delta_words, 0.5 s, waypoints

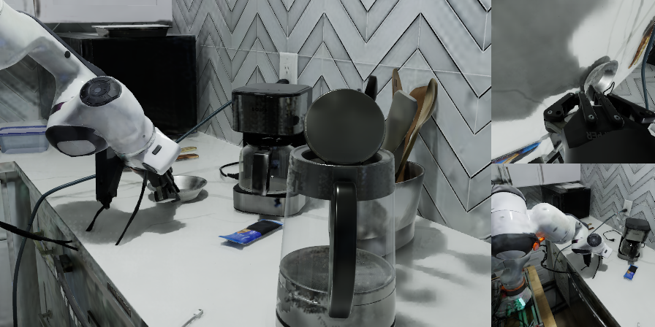R -155 377 1183, 27 74 62, -15 -60 78, 18. Camera 404, 0 25 97, 100 0 0

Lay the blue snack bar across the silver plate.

R right 43 up 48 near 82 tipnear 12 ccw 14 tipright 5 open 22
